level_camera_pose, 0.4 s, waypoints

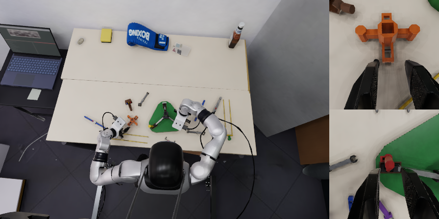R 94 995 274, -12 96 -25, -91 -1 42, 24. L -203 1049 269, 50 70 51, 72 -1 -69, 30. Camera 1079, 1 94 33, 100 -1 0
R524749318488596475409499542024 L449762317550570551572499431030

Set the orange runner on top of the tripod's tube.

R524749318488596475409499542025 L451767320549571551573499432000
